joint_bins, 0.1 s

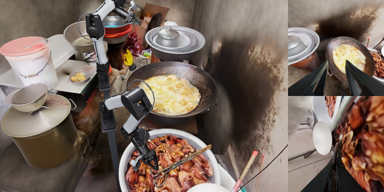R joints -55 142 27 83 4 95, 208 -516 51, 42 -74 -52, -21 48 -85, 7. L joints 52 85 101 -73 55 45, 299 352 503, 83 -26 -49, -24 -97 11, 43. Camera 33 -1008 948, 17 76 -63, 98 -22 0

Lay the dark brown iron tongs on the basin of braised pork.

127 130 129 130 127 128 0 128 128 128 128 128 128 113
